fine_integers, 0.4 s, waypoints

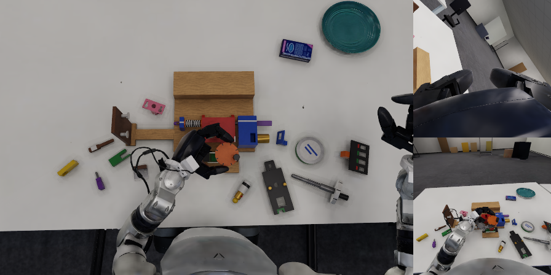R 317 -274 362, 58 82 -4, 46 -28 84, 21, tips -19 65 119, -19 102 118, -53 46 56. L 266 -22 142, -12 -95 -28, 98 -15 10, 54, tips 12 52 125, 16 122 124, 51 52 62. Camera 147 23 832, 22 1 -98, 3 -100 0
31688,-27422,36211,12575,18622,21568,2108,-1936,6542,11870,-1921,10160,11829,-5264,4643,5575,26564,-2188,14158,15692,12486,-10799,5403,1160,5194,12514,1636,12183,12367,5080,5213,6170

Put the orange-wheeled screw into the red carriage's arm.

31682,-27399,36204,12582,18646,21538,2765,-1927,6611,11857,-1914,10139,11824,-5264,4643,5574,26473,-2179,13769,15660,12580,-10902,3905,1161,5193,12513,1641,12205,12368,5079,5213,6169
